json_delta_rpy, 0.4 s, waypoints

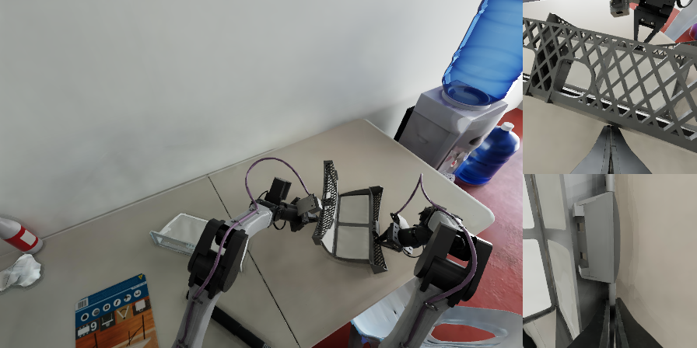R 396 -376 29, 29 54 -79, -22 -76 -61, 4. L 446 -151 99, 6 -87 -48, -100 -7 1, 0. Camera -42 17 874, 67 2 -74, 0 -100 -2

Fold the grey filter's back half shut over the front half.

{"right": {"position": {"x": -0.3, "y": -3.6, "z": -3.9}, "rotation": {"roll": -1.3, "pitch": 0.3, "yaw": 0.5}, "grip": 0.00}, "left": {"position": {"x": -20.2, "y": -56.3, "z": 43.8}, "rotation": {"roll": 1.2, "pitch": 0.5, "yaw": 1.4}}}
